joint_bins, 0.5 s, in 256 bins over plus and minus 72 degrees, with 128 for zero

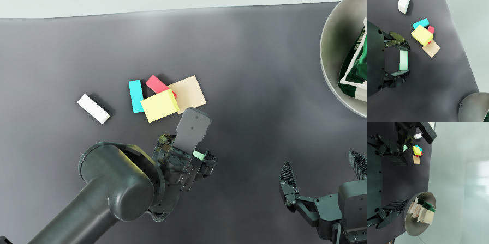R joints 59 -13 -4 -144 -9 25 -2, 268 -235 210, 81 9 -58, 13 -99 2, 105. L joints -9 17 -47 -99 50 59 40, 314 -15 34, 37 -21 -91, -48 -88 1, 66. Camera 153 6 1215, 18 -1 -98, -5 -100 0

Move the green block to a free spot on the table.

128 128 128 128 128 128 128 255 126 129 124 133 127 123 126 136
